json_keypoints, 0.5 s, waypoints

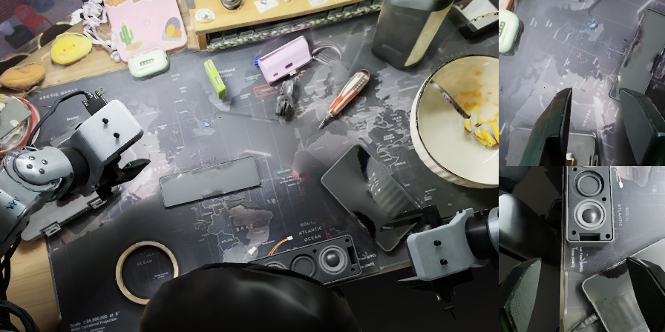R 150 -169 98, -23 60 -76, 93 36 0, 63. L 238 183 106, 42 -40 -82, -71 -70 -2, 37. Camera 120 16 727, 19 2 -98, 13 -99 0
{"right": {"points": [177.6, -241.8, 189.6, 110.9, -184.5, 98.1, 188.2, -154.5, 98.1]}, "left": {"points": [188.3, 230.3, 203.7, 218.2, 162.9, 104.9, 258.5, 202.4, 106.3]}}

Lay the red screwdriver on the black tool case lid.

{"right": {"points": [177.3, -241.7, 189.5, 110.4, -184.5, 97.9, 188.1, -154.3, 97.9]}, "left": {"points": [252.3, 48.6, 180.9, 297.3, -22.5, 90.7, 332.6, 23.0, 90.8]}}
